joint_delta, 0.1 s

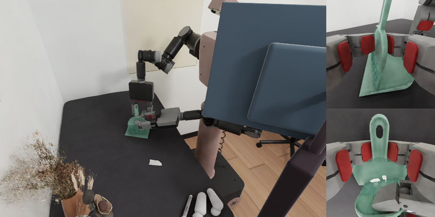R joints -42 107 -145 75 32 -108 7, 427 -151 27, 5 7 -100, -83 56 0, 23. L joints -66 -114 147 -78 98 28 -68, 484 -77 84, 82 -50 -27, -53 -85 -6, 11. Camera 639 814 784, -28 -78 -56, -94 34 0

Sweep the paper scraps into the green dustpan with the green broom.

R500500500500500500500499 L510494509482468500519499
